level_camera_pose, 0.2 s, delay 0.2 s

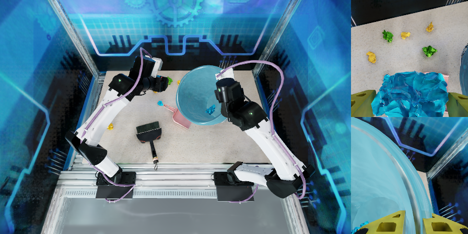R 222 562 476, 24 36 90, 90 -44 -6, 8. L -82 605 538, 32 65 69, 93 -8 -35, 57. Camera 967, 0 87 50, 100 1 0
R555641369524536590590456494008 L480651385532565569593492465057

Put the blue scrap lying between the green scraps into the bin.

R555641369524536590590456494000 L495647373549563560580495440054
